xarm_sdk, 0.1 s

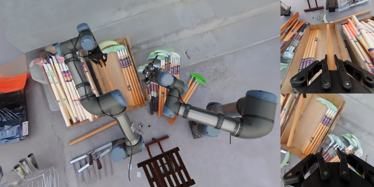R 500 4 376, 44 15 -89, 57 -81 15, 52. L 692 332 323, -46 -8 -89, 0 100 -9, 27. Camera 193 140 1295, 20 -4 -98, -24 -97 -1
right.set_servo_cartesian([500.2, 4.0, 375.7, 170.6, -25.9, 39.3])
right.set_gripper_position(500)
left.set_servo_cartesian([691.9, 332.4, 322.9, -174.1, -27.0, 177.3])
left.set_gripper_position(264)

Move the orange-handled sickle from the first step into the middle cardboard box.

right.set_servo_cartesian([476.2, -12.4, 354.2, 171.9, -25.7, 36.8])
right.set_gripper_position(434)
left.set_servo_cartesian([703.2, 333.9, 275.3, -173.9, -27.5, 176.6])
left.set_gripper_position(0)
